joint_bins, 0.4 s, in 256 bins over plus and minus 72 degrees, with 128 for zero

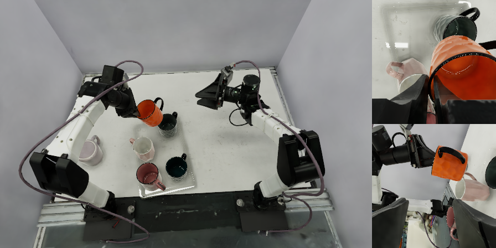R joints 9 89 56 28 -61 70, 348 -78 283, 33 94 -4, 23 -13 -96, 57. L joints -15 91 89 -61 7 -30, 334 176 220, 42 -23 -88, 15 -94 31, 5. Camera -139 -7 919, 51 -2 -86, -5 -100 -1

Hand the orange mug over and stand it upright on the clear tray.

128 127 124 127 131 134 173 126 133 132 121 114 127 0
